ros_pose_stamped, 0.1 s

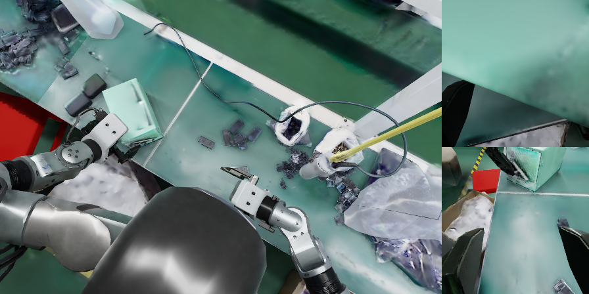R 154 47 99, -7 94 -34, 100 7 0, 62. L 137 303 44, 64 -2 -77, -25 -95 -18, 82. Camera 110 13 728, 18 11 -98, 54 -84 0
right_pose: {position: {x: 0.1541, y: 0.0469, z: 0.0992}, orientation: {x: -0.557, y: -0.599, z: -0.392, w: 0.421}}
right_gripper: {position: 0.0615}
left_pose: {position: {x: 0.1371, y: 0.3035, z: 0.0443}, orientation: {x: -0.929, y: 0.150, z: -0.336, w: 0.041}}
left_gripper: {position: 0.0818}

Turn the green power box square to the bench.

right_pose: {position: {x: 0.1562, y: 0.0412, z: 0.1003}, orientation: {x: -0.559, y: -0.599, z: -0.394, w: 0.417}}
right_gripper: {position: 0.0622}
left_pose: {position: {x: 0.1622, y: 0.3289, z: 0.0540}, orientation: {x: -0.916, y: 0.191, z: -0.347, w: 0.062}}
